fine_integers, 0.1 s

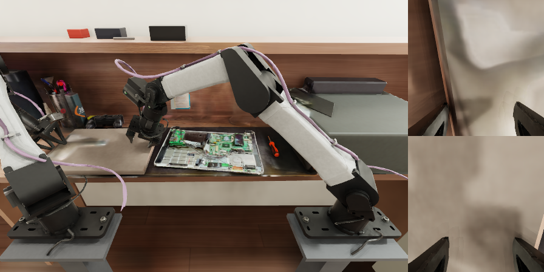R 292 221 43, 22 45 -86, 12 -89 -44, 54. L 298 522 30, 14 -48 -87, -6 -88 48, 54. Camera -249 2 417, 84 0 -54, 0 -100 0
29230,22126,4298,-26515,-887,-3380,5354,29759,52247,3019,26341,-352,2060,5441

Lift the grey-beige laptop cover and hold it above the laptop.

29174,20633,2495,-26940,-882,-3015,5434,29843,52898,2740,26591,-412,2184,5424
